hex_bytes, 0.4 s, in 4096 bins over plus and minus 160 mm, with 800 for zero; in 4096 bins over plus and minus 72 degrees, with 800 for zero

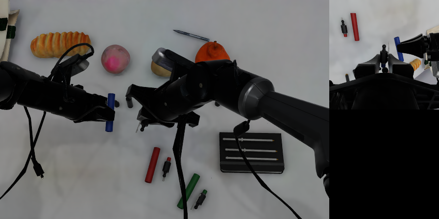R -51 678 316, -50 86 13, -83 -51 20, 16. L -143 727 343, 62 78 10, -78 60 17, 14. Camera 841, -2 90 44, 100 3 0

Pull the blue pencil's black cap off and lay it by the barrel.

9C47DE95B8B286A881FFF875A2471677A7F9739FFF
